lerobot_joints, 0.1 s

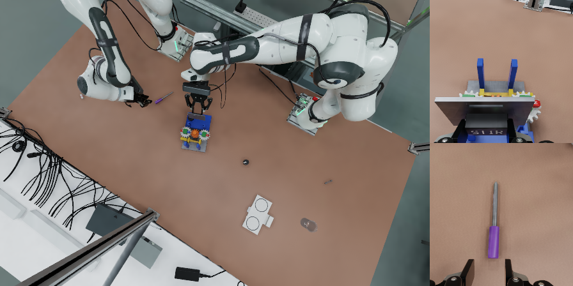R joints -14 17 27 -127 9 121 -151, 421 -379 81, -43 17 -89, 37 93 0, 36. L joints -52 31 -22 -98 59 111 -124, 372 -42 184, 66 22 -71, 35 -94 4, 44. Camera 594 201 971, -16 -10 -98, -51 86 -1
{"right_j1.pos": -14.0, "right_j2.pos": 17.4, "right_j3.pos": 26.7, "right_j4.pos": -126.6, "right_j5.pos": 8.7, "right_j6.pos": 120.6, "right_j7.pos": -151.1, "right_grip.pos": 40, "left_j1.pos": -51.5, "left_j2.pos": 30.6, "left_j3.pos": -22.0, "left_j4.pos": -97.6, "left_j5.pos": 59.4, "left_j6.pos": 111.1, "left_j7.pos": -124.2, "left_grip.pos": 50}

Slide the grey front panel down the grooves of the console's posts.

{"right_j1.pos": -14.0, "right_j2.pos": 17.4, "right_j3.pos": 26.7, "right_j4.pos": -126.6, "right_j5.pos": 8.7, "right_j6.pos": 120.6, "right_j7.pos": -151.1, "right_grip.pos": 40, "left_j1.pos": -53.1, "left_j2.pos": 38.4, "left_j3.pos": -20.4, "left_j4.pos": -91.4, "left_j5.pos": 61.2, "left_j6.pos": 109.8, "left_j7.pos": -123.7, "left_grip.pos": 4}
